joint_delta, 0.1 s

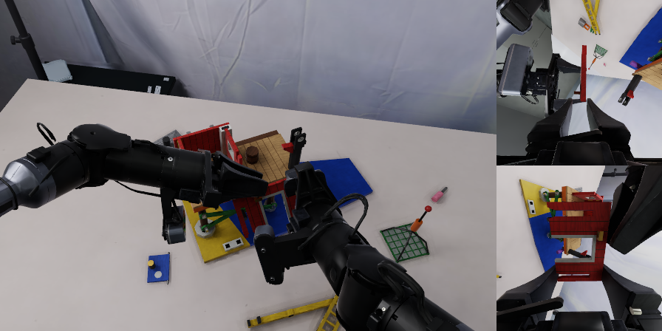R joints 47 73 -46 -61 24 -26, 303 -81 253, 80 32 -50, 40 34 85, 71. L joints -21 92 -61 -85 56 -107, 294 -13 286, 17 -94 -31, 80 31 -52, 25. Camera -16 -55 734, 60 10 -79, 16 -99 0

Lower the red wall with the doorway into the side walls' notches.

R500500500500500500458 L486509496492480511499
